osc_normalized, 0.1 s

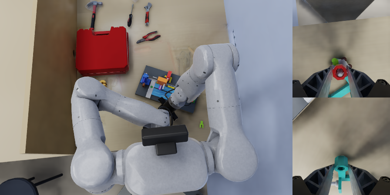R 226 -50 18, -27 46 -84, -87 -49 1, 20. L 149 -18 37, -1 0 -100, 10 99 0, 22. Camera 22 50 1057, 30 -3 -95, -10 -99 0

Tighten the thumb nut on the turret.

[0.000, 0.000, 0.000, 0.000, 0.000, 0.000, 1.00, 0.000, 0.000, 0.000, -0.007, 0.000, -0.304, 0.61]
